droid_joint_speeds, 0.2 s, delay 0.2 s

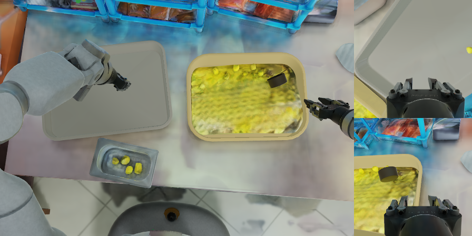R joints -100 -24 29 100 111 -19 -11, 492 -397 103, 50 31 -81, 23 -95 -22, 46. L joints 119 70 -42 -98 47 -23 -10, 514 164 83, 16 -21 -96, 59 80 -8, 37. Camera 154 -21 1353, 20 1 -98, 7 -100 0

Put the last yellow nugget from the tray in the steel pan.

[0.00, 0.00, 0.00, 0.00, 0.00, 0.00, 0.00, 0.55, 0.18, 0.09, 0.25, 0.46, 0.65, -0.09, -0.61, 0.64]
